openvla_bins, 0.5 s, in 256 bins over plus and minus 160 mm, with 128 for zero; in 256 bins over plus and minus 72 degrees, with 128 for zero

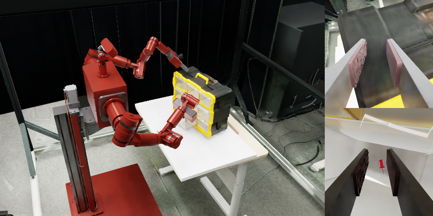R 147 73 2024, 7 46 89, 71 60 -37, 22. L 154 -257 2030, 68 50 53, 23 54 -81, 24. Camera 1263, 0 -83 -56

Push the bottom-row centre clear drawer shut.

125 108 100 128 128 128 61 128 128 128 128 128 128 64
